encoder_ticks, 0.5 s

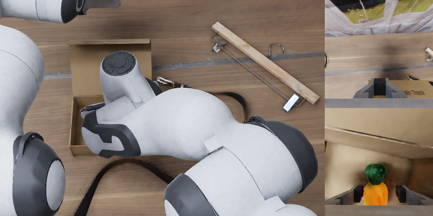R joints 27 45 0 -100 1 145 63, 589 43 33, 0 0 -100, 14 -99 0, 56. L joints -2 47 -10 -65 10 121 35, 787 129 247, 17 -2 -99, -6 -100 1, 0. Camera 41 2 1149, 47 -4 -88, -9 -100 0
2353,2561,2046,912,2055,3697,2762,56,2026,2581,1929,1306,2160,3428,2452,0

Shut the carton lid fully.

2354,2481,2045,890,2052,3638,2763,56,2026,2581,1929,1306,2160,3428,2452,2
